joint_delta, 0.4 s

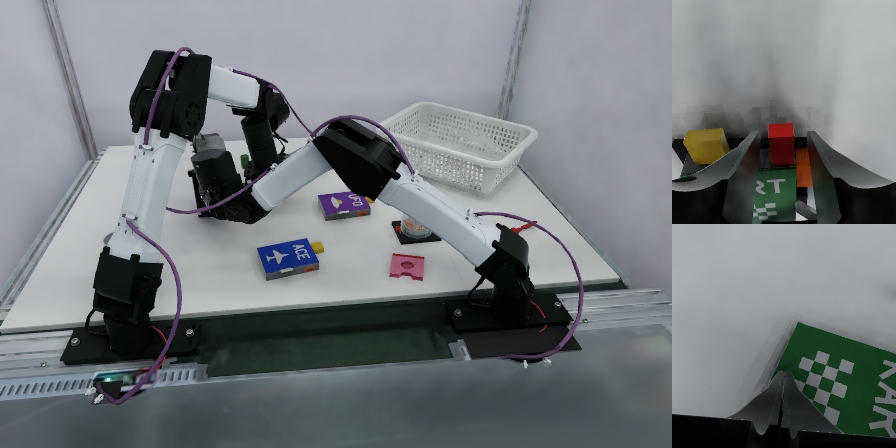R joints 63 152 111 30 44 10, 405 233 47, 94 31 -16, 31 -95 -3, 3. L joints -28 127 101 -58 8 63, 387 115 24, 1 -17 -99, -100 1 -1, 37. Camera -575 52 607, 82 -9 -56, -11 -99 0

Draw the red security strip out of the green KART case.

R501503498476490503501 L501501506495500501463
